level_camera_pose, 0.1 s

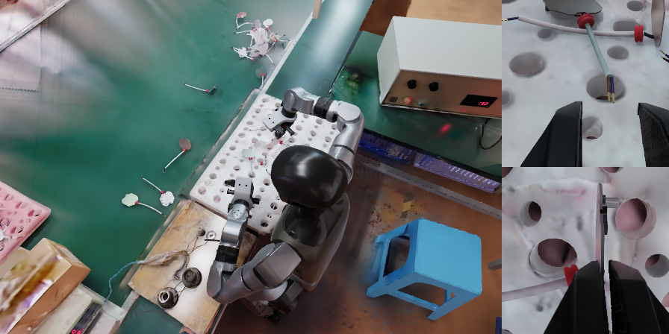R 95 870 652, -26 95 -18, -57 -1 82, 2. L -13 884 476, 15 39 91, 99 -1 -16, 21. Camera 983, 0 86 52, 100 0 0
R524718413474595482443499582002 L497721369515539591599499484021

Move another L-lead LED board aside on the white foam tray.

R526721414475595482444501583000 L497721369516538591599499484021
